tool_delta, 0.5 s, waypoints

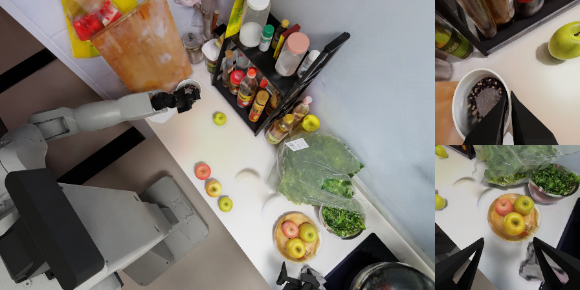R 297 970 -246, 18 70 69, 97 0 -25, 89. L -117 1055 474, 54 77 35, 24 26 -93, 9. Camera 1110, 0 97 23, 100 0 0

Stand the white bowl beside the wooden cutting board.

R501500500500500499501 L498496502502499501491
